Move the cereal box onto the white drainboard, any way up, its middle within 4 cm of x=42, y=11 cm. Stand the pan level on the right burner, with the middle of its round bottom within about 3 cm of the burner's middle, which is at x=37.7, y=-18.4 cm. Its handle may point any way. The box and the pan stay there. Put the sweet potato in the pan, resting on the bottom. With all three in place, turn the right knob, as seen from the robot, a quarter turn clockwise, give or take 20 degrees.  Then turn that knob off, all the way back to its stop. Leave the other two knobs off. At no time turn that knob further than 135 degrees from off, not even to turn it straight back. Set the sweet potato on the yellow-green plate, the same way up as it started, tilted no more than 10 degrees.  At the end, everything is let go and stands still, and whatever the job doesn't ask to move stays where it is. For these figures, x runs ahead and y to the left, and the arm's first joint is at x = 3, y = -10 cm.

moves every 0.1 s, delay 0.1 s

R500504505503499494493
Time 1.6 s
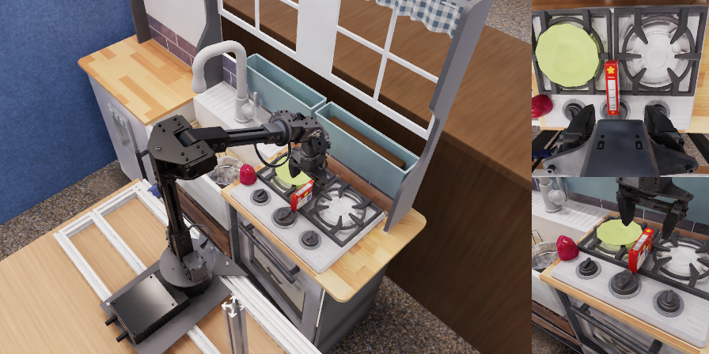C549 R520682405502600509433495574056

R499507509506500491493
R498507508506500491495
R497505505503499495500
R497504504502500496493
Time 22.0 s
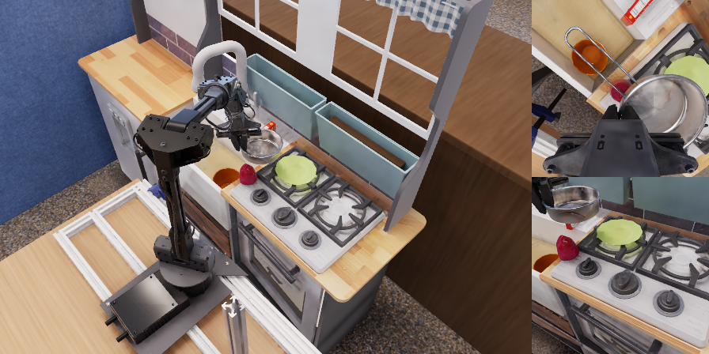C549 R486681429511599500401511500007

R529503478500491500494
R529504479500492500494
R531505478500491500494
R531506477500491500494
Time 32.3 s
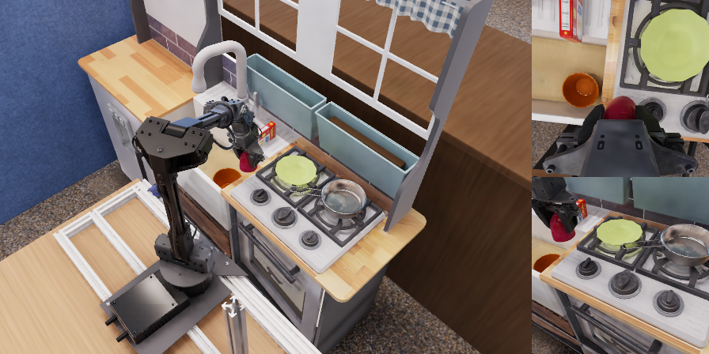C549 R489689428513598512423502564035

R499498501
hold
hold
hold
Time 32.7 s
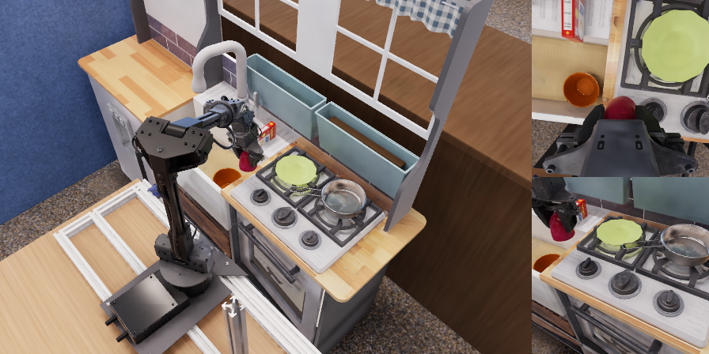C549 R489689428513598513423502564035

hold
R512493495
R524485490
R520487492
R526495489
R531500486500500500500
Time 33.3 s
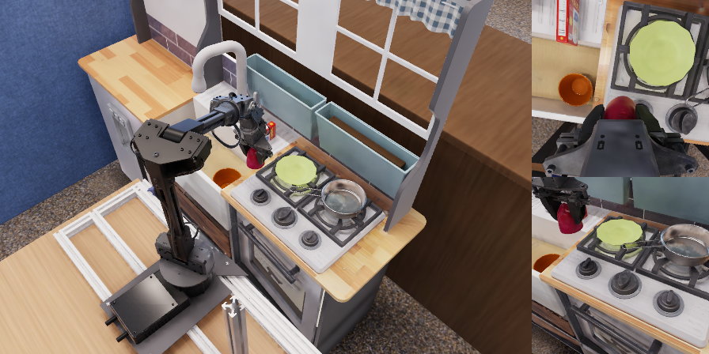C549 R494685426512598513420502560035

R538500482
R527500487500503500500
R526502488500503500500
R531503486
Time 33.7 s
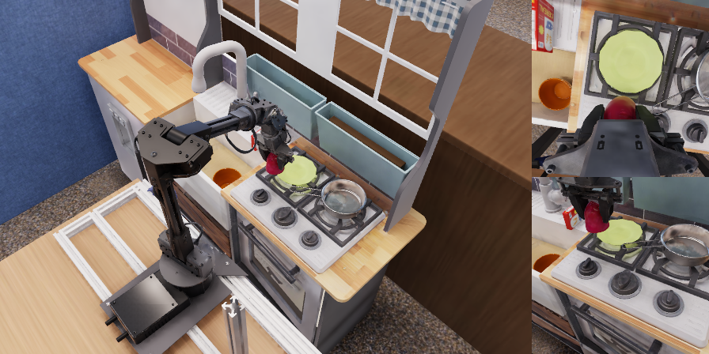C549 R504683422513598514419502559035

R537504482
R526504487499503501500
R526504487
R530504485
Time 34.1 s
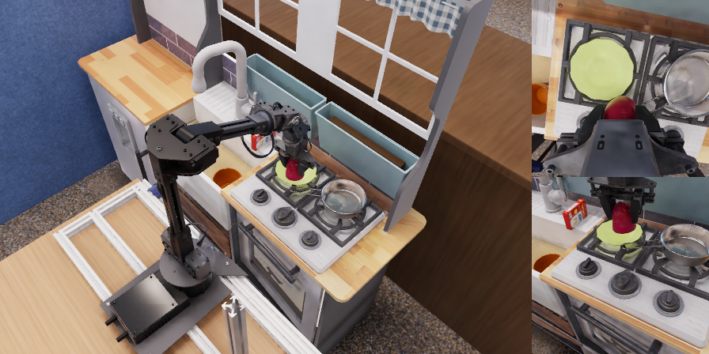C549 R515684417513598514419502559035

R537504481
R526504486
R525506486
R529507484500500501500
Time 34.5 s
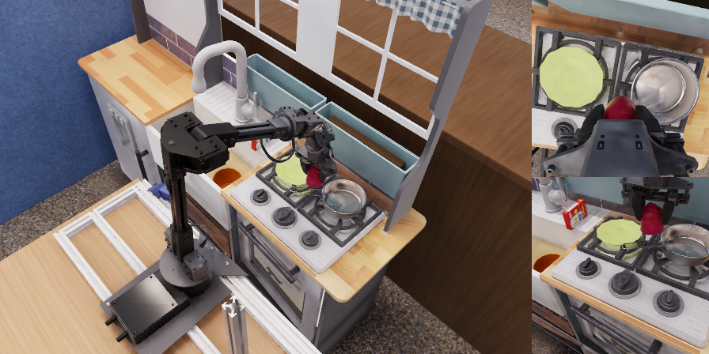C549 R526684413513598514419502559035

R535507482
R525506485499503501500
R515515490499503501500
R510520493
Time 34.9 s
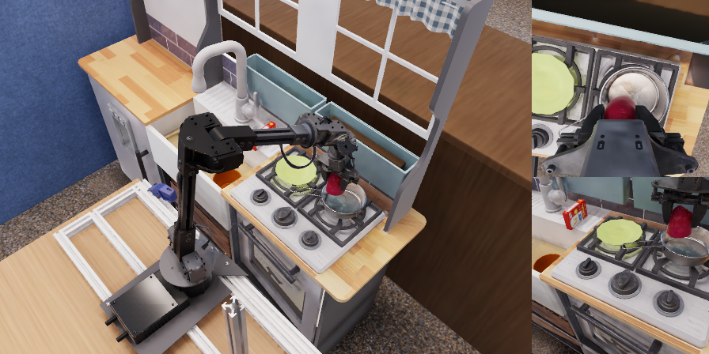C549 R536685408512598514419502559035

R510521493
R508518494
R507515495
R505512495
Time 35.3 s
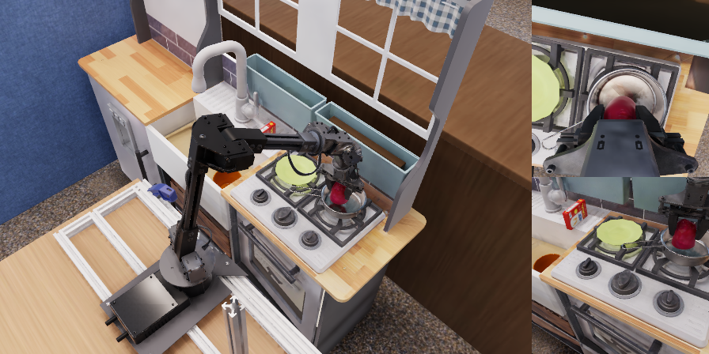C549 R539691407511598513419502559035

R503511496
R502511497
R502512496
R501512496
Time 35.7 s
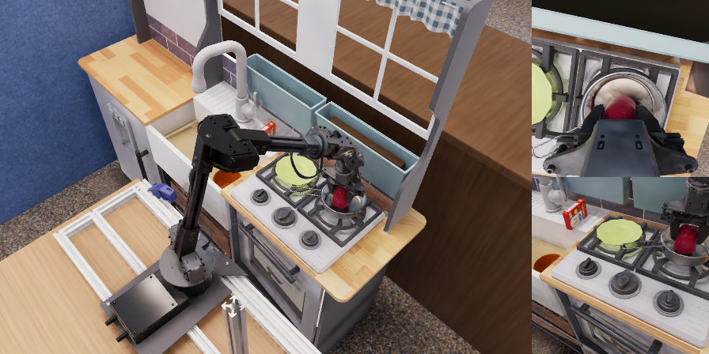C549 R540694407512598514419502559035

R501512496
R501509497499501501515
R500506496499501501515
R500504496500501501510
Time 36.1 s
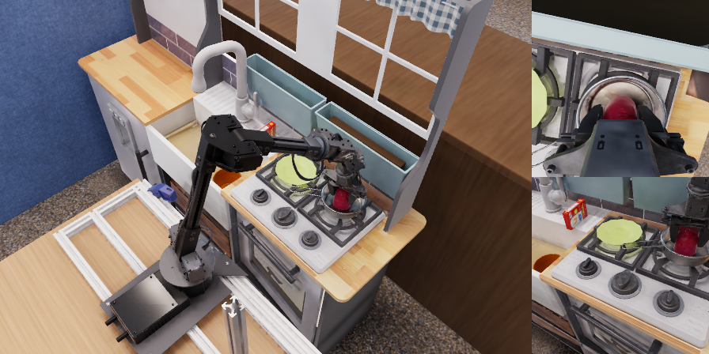C549 R541696407513598514419502559043

R500504496
R500504496
R500504497
R500503497
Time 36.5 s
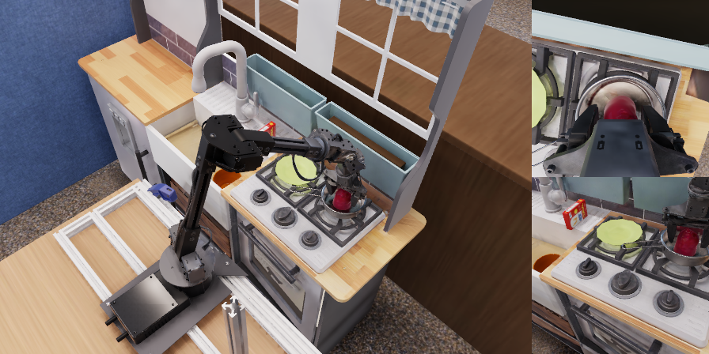C549 R541696407513598514419502559048

R500503498
R500502499
hold
hold
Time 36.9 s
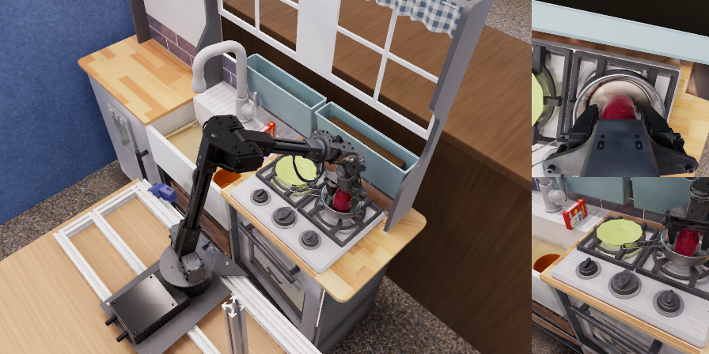C549 R541696406512598514419502559048

hold
R500485499
R500469500
R492463491498500501494
R486462482496501501494
R480478475495502502488
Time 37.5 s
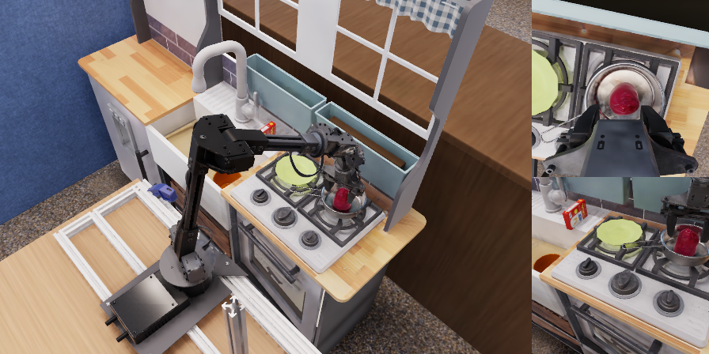C549 R538688404508599512419500558045

R478494472495502502489
R475505471494502504493
R477510473494502503490
R480514475494501502491
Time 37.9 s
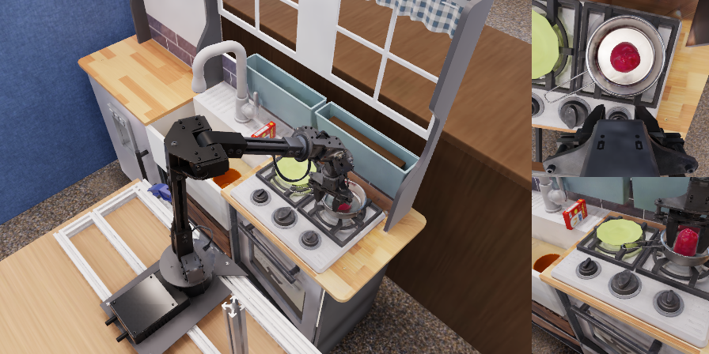C549 R529687394504600506420500560031

R483516479495501503495
R490509486497501501500
R496510493
R499513496
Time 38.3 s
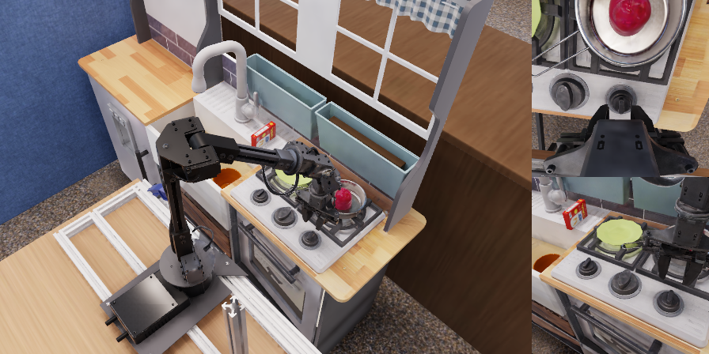C549 R523693388500600501422500562025

R499514496
R498512497
R498511497
R499507498
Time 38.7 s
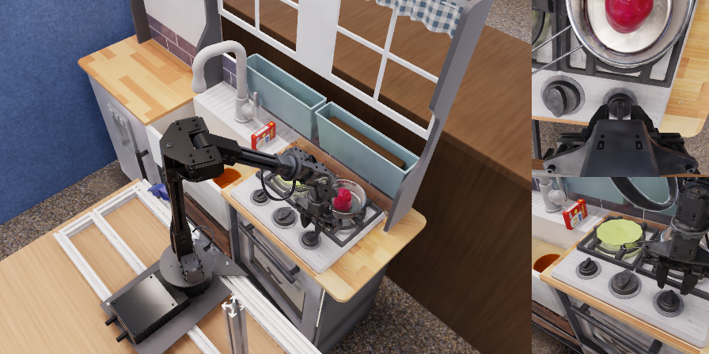C549 R523697387502600501422501562025

R500506498
R501506499
R500508498
R500508498
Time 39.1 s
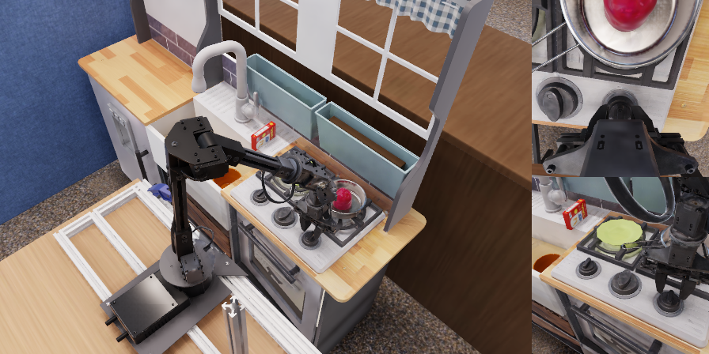C549 R523700387502600501422501563025

R500506499
R500503499499499500494
R500501498499499500494
R500501498499499500488
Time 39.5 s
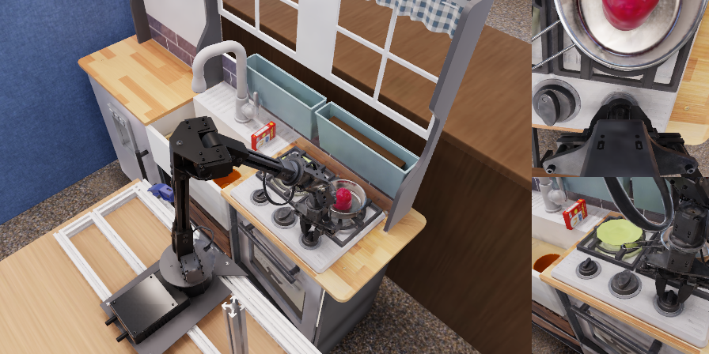C549 R523702387502600501422501563021

R500500499499499500489
R500500499499499500491
R500500499500500500494
R501500499500500500495
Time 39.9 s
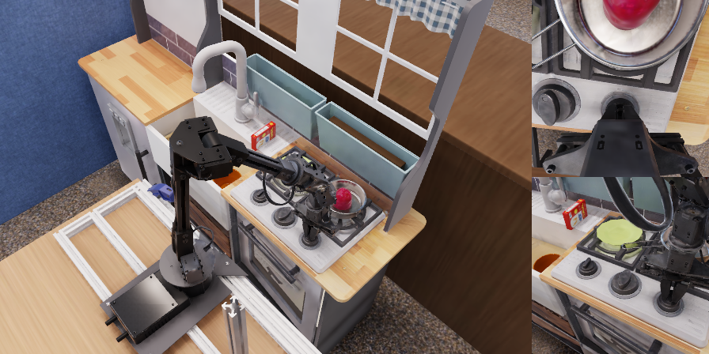C549 R523702387502600501422501562008

R501500499500500500495
R500500499500500500495
R500500500500500500504
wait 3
R500500500500515500500
R500500500500530500500
R500500500500536500500
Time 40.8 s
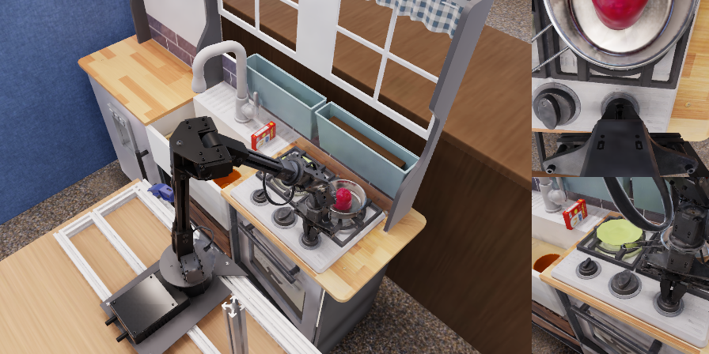C549 R523702387502600501431501572008

R500500500500536500500
R500500500500536500500
R499500500500536501500
R499500501500536501500
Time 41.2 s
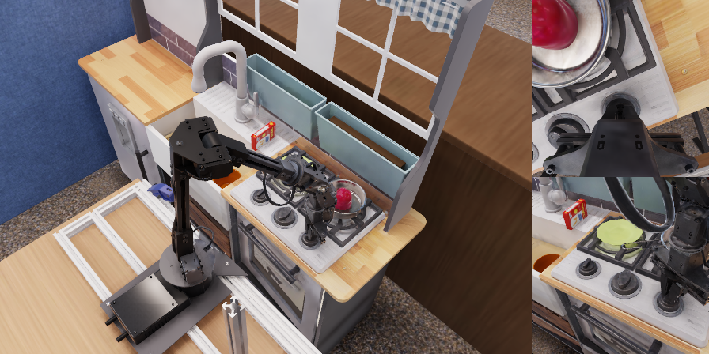C549 R523702386502600500476500597008

R499500501500536500500
R500500501500537500500
R499500501500536501500
R498500502501536501500
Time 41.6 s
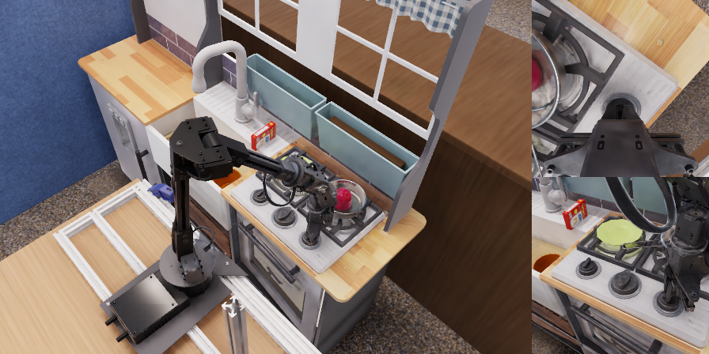C549 R524702386502600500529499596008

R499500502501536500500
R499500502500521500500
R499500502500506500500
R499500503
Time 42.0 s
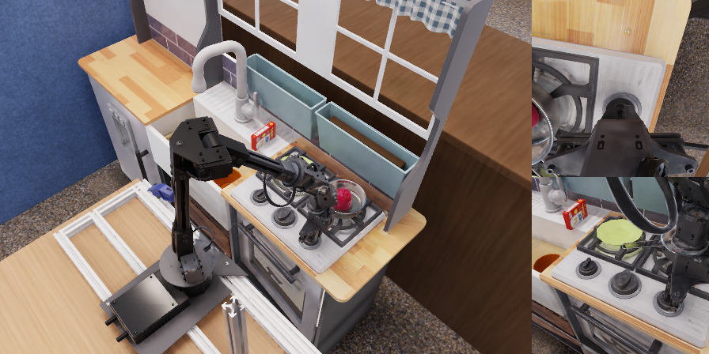C549 R523702385502600500562499579008

R499500503
R499500503
R499500502
R499500502
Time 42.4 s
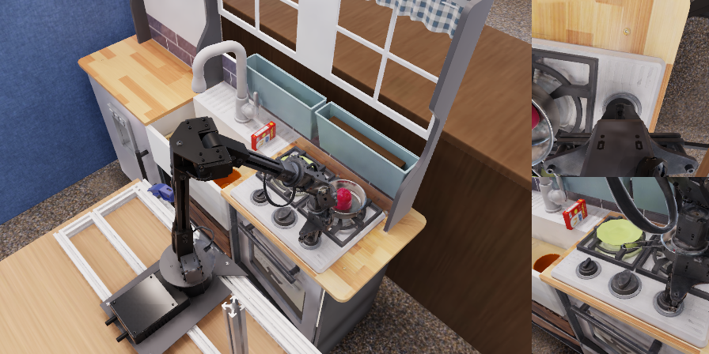C549 R523702385502600500562499578008

hold
hold
hold
R500500500500483500500
R500500500500466501500
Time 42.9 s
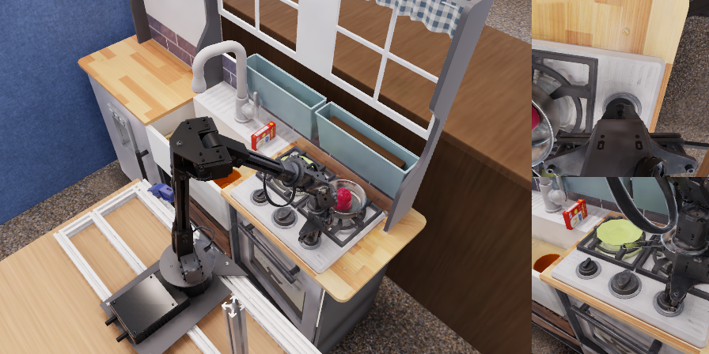C549 R523702385502600500560499580008

R500500500500459501500
R500500500500460500500
R500500500500460500500
R500500500500460500500
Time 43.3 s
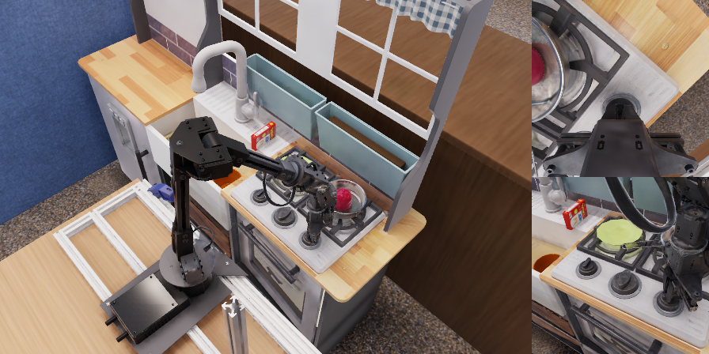C549 R524702386502600500507500600008

R500500500500460501500
R499500500500460501500
R500500499500460500500
R500500499500460500500
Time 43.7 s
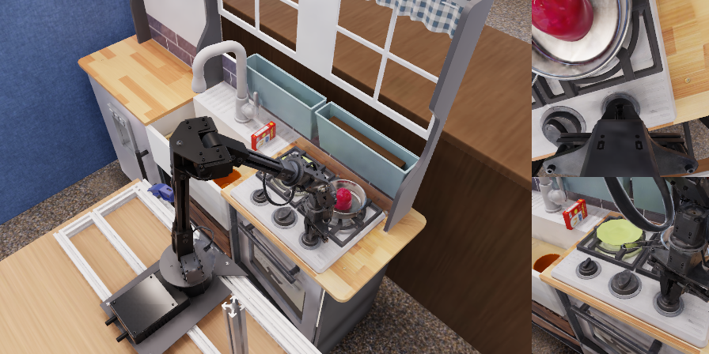C549 R523702386502600501451501587008

R500499499499472500500
R500498499499484500500
R500497499500486500500
R500497499500486500500
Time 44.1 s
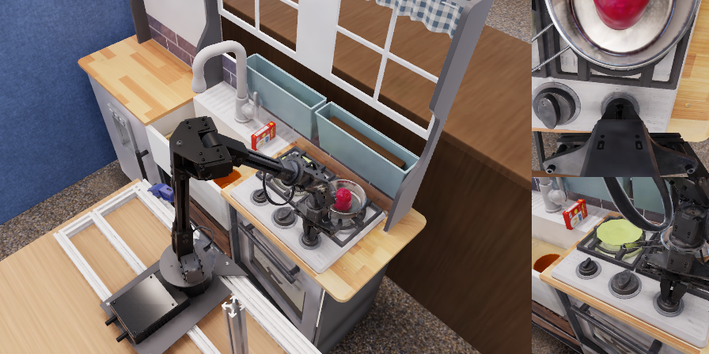C549 R523702387502600501424501565008

R501498499500492500515
R501499499499494500515
R501498499499498500510
R501498499
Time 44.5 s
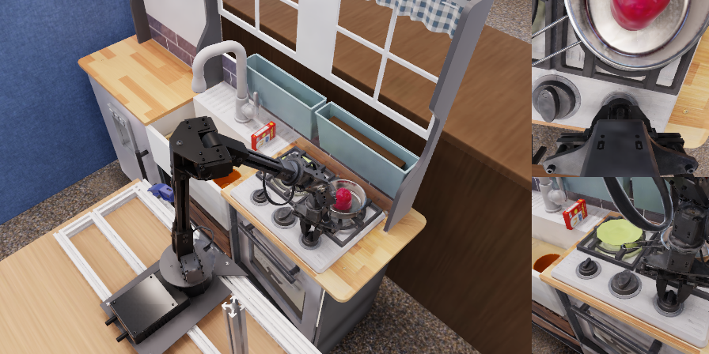C549 R523702387502600501418501558021

R501498499
R501498499
hold
hold
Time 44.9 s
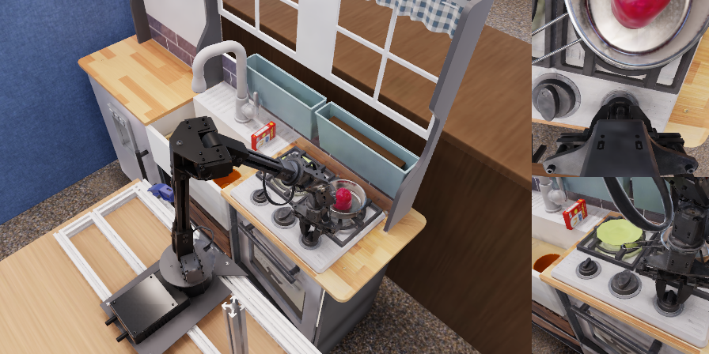C549 R523702386501600500418501557021

hold
hold
hold
R499487500
R499473501501500499500
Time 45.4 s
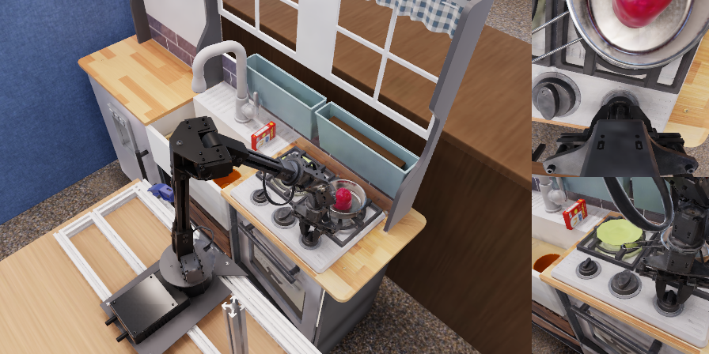C549 R522701386500600499418500557021

R505460507504501496511
R510453511507502493511
R518466520508502493515
R523482528507502494510
